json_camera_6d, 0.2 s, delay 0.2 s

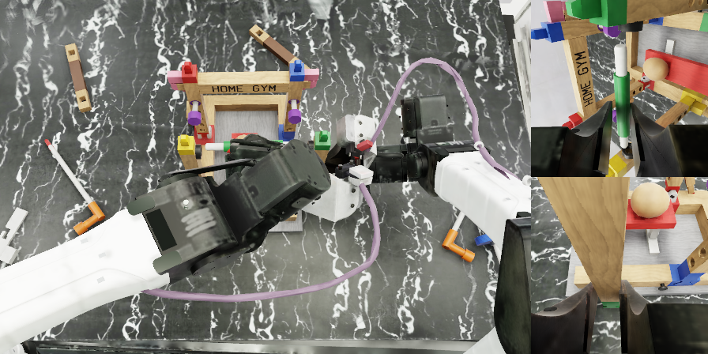R 77 0 754, -97 7 24, 2 -94 34, 20. L -10 -37 619, 27 -43 86, 3 90 44, 14. Camera 803, 2 -34 -94
{"right": {"position": [0.077, 0.000, 0.754], "rotation": [-0.249, -0.334, -0.909, 0.020, -0.940, 0.340], "gripper": 0.020}, "left": {"position": [-0.010, -0.037, 0.619], "rotation": [0.963, 0.097, -0.251, 0.025, 0.895, 0.445], "gripper": 0.014}}

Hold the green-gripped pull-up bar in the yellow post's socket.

{"right": {"position": [0.077, 0.000, 0.753], "rotation": [-0.249, -0.334, -0.909, 0.020, -0.940, 0.340], "gripper": 0.008}, "left": {"position": [-0.021, -0.028, 0.627], "rotation": [0.974, 0.111, -0.197, -0.019, 0.909, 0.417], "gripper": 0.000}}
